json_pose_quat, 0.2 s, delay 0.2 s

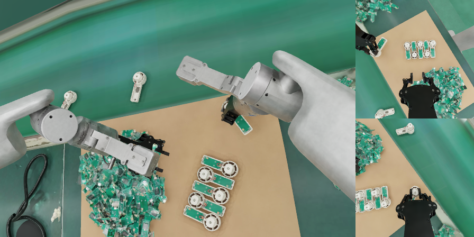R 489 -59 85, 20 45 -87, 93 -35 3, 21. L 346 88 113, -11 -41 -91, -97 26 0, 33. Camera 296 -193 707, 23 37 -90, 12 -93 -36
{"right": {"position": [0.489, -0.059, 0.085], "rotation": [0.131, -0.794, -0.553, -0.215], "gripper": 0.021}, "left": {"position": [0.346, 0.088, 0.113], "rotation": [0.173, 0.593, -0.775, 0.130], "gripper": 0.033}}

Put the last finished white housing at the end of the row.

{"right": {"position": [0.440, -0.037, 0.085], "rotation": [0.159, -0.696, -0.672, -0.198], "gripper": 0.000}, "left": {"position": [0.347, 0.134, 0.126], "rotation": [0.171, 0.593, -0.776, 0.131], "gripper": 0.034}}
